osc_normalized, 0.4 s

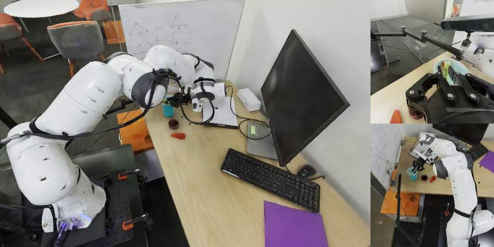R 447 440 125, -73 51 -45, 58 82 -1, 26. Camera 265 -341 821, 24 62 -74, 95 -31 4

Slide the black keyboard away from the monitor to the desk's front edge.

[0.032, -0.021, 0.161, 0.000, 0.000, 0.000, 0.41]
